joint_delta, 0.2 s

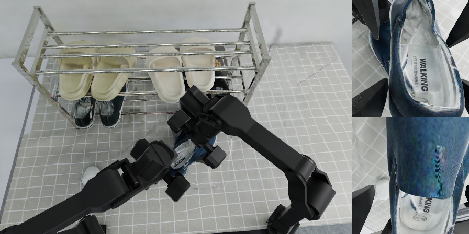R joints 43 100 98 -75 -19 89, 228 -4 183, -6 39 -92, -69 -68 -24, 86. L joints -58 63 52 -36 -7 -8, 184 42 189, 46 -50 -73, -74 -68 0, 63. Camera -20 37 864, 47 -2 -88, -4 -100 0

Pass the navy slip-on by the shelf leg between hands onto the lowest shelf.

R481497561432496480501 L499497499504495501459
